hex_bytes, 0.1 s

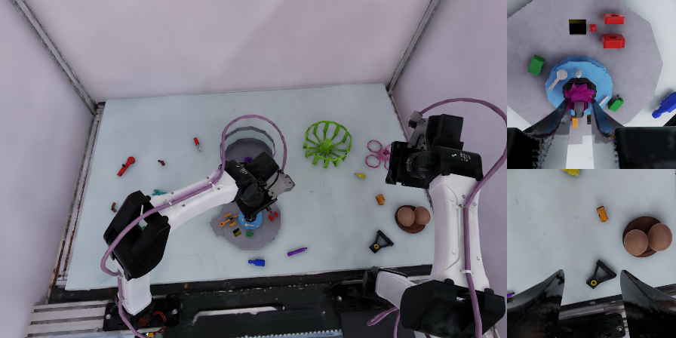R 364 708 368, 8 86 50, 99 0 -16, 51. L -17 856 339, 25 96 12, 48 -1 -88, 16. Camera 923, -1 87 49, 100 1 0

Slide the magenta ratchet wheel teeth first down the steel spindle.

8008008008008008006217F980780E800800800FFF
